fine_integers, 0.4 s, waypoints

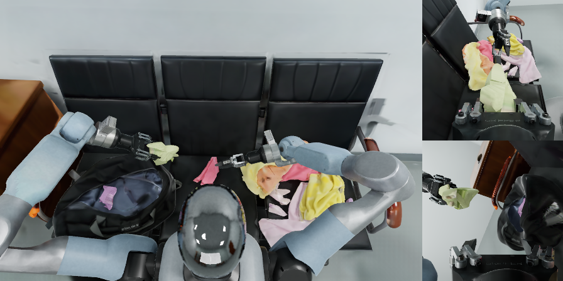R 374 -12 358, -16 95 -26, 37 -18 -91, 79. L 372 197 453, 12 -76 -64, -99 -9 -8, 44. Camera -110 -7 1231, 57 3 -82, 4 -100 -1
37417,-1239,35771,-17747,-4660,-1222,7901,37245,19737,45255,17758,-16926,9162,4403

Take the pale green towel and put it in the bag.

37417,-1232,35773,-17744,-4659,-1221,8042,37223,24623,48467,19399,-15500,8644,0
